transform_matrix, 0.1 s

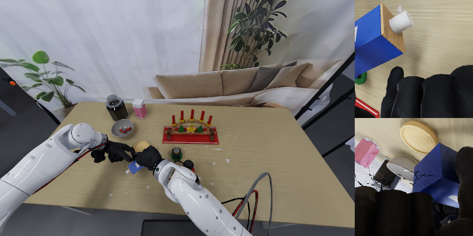R 378 133 111, 18 43 -89, -73 -55 -41, 44, tips 2 -119 208, 14 -168 199, -4 -128 129, 4 -129 100, 23 -132 101. L 368 212 104, -53 -80 -29, 47 1 -88, 49, tips -28 128 200, -13 186 194, -21 138 96, -6 135 87, 11 128 81. Camera 90 -17 708, 67 1 -74, 1 -100 -1
right matrix: 0.660 -0.730 0.175 0.378 -0.719 -0.548 0.428 0.133 -0.216 -0.409 -0.887 0.111; gripper: 0.044; thumb: 0.002 -0.119 0.208; index: 0.014 -0.168 0.199; middle: -0.004 -0.128 0.129; ring: 0.004 -0.129 0.100; little: 0.023 -0.132 0.101
left matrix: -0.711 0.467 -0.525 0.368 0.600 0.014 -0.800 0.212 -0.367 -0.884 -0.290 0.104; gripper: 0.049; thumb: -0.028 0.128 0.200; index: -0.013 0.186 0.194; middle: -0.021 0.138 0.096; ring: -0.006 0.135 0.087; little: 0.011 0.128 0.081

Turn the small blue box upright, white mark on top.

right matrix: 0.661 -0.730 0.175 0.378 -0.719 -0.548 0.428 0.133 -0.217 -0.408 -0.887 0.111; gripper: 0.028
left matrix: -0.711 0.469 -0.524 0.374 0.599 0.014 -0.800 0.221 -0.368 -0.883 -0.291 0.108; gripper: 0.053; little: 0.010 0.128 0.081
